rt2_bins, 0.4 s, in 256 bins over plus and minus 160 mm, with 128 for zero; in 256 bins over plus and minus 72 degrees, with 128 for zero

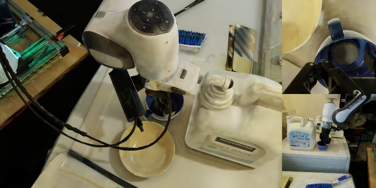R 587 245 118, 6 11 -99, -89 46 0, 58. Camera 729 2 715, -30 33 -89, 75 67 0

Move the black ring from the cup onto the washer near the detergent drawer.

0 128 128 122 128 128 128 84
